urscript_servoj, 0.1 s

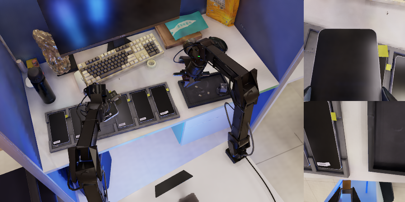R joints -1 101 88 -72 -15 18, 344 -253 132, 4 27 -96, -28 -92 -27, 11. L joints -23 105 80 -27 -3 -28, 439 103 114, 54 -24 -81, -1 -96 27, 76. Camera -226 225 1209, 45 -24 -86, -48 -88 -1
servoj([-0.0117, 1.7668, 1.5343, -1.2504, -0.2633, 0.3074]) # right
rq_move(223) # right
servoj([-0.3966, 1.8259, 1.4030, -0.4735, -0.0606, -0.4825]) # left
rq_move(35) # left

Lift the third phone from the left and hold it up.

servoj([0.0077, 1.7357, 1.5534, -1.2774, -0.3696, 0.4147]) # right
rq_move(255) # right
servoj([-0.3902, 1.8818, 1.5498, -0.6672, 0.0215, -0.5965]) # left
rq_move(75) # left
